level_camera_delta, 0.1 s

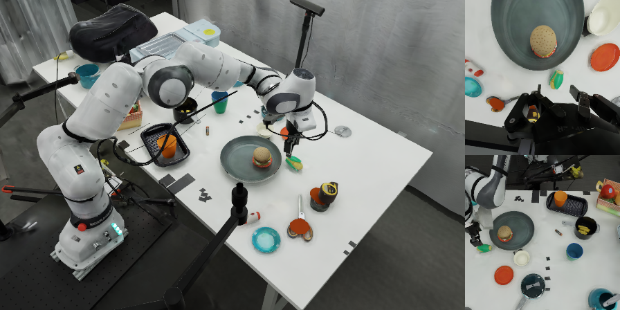R 231 1000 948, 2 100 -2, 48 1 88, 74. Camera 1110, 0 74 68, 100 0 0

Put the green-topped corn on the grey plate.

R516522506502516502501
